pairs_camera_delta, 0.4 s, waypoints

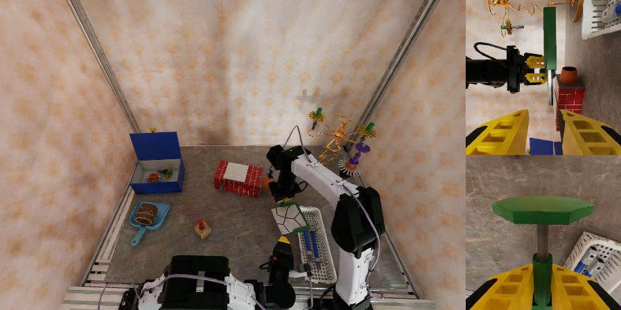R 189 176 789, 1 71 71, 97 -19 17, 14. L 165 290 667, 26 -70 67, 0 69 72, 28. Camera 823, -1 -69 -72

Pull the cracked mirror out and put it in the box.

R: position x=+0 y=-1 z=+0 rotation rx=+0.2 ry=-0.2 rz=+0.0 grip=-14 | L: position x=+11 y=-18 z=+22 rotation rx=-0.1 ry=+0.1 rz=+0.2 grip=+1
